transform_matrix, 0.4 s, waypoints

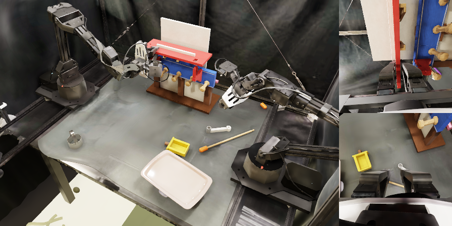R 65 -266 217, 19 56 -81, 96 -29 2, 18. L 178 85 285, 99 -14 -1, -2 -3 -100, 10. Camera -682 -461 855, 64 36 -68, 49 -87 0
right matrix: 0.221 0.957 0.187 0.065 0.779 -0.289 0.557 -0.266 0.587 0.023 -0.809 0.217; gripper: 0.018
left matrix: -0.138 -0.018 0.990 0.178 -0.990 -0.026 -0.138 0.085 0.028 -0.999 -0.015 0.285; gripper: 0.010

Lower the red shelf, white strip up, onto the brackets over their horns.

right matrix: 0.223 0.957 0.185 0.065 0.785 -0.289 0.548 -0.266 0.578 0.023 -0.816 0.215; gripper: 0.020
left matrix: -0.144 -0.019 0.989 0.177 -0.989 -0.014 -0.144 0.082 0.016 -1.000 -0.017 0.276; gripper: 0.000
